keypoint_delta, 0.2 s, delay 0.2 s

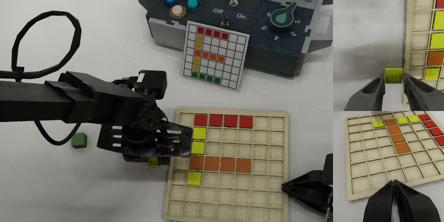R 110 711 183, -79 54 29, 35 1 94, 0. L -120 681 239, 1 100 1, 98 -1 -17, 22. Camera 729, -13 89 43, 99 14 0

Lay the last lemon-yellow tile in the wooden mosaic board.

R500501500501504500501504500 L542511459488500503507500498
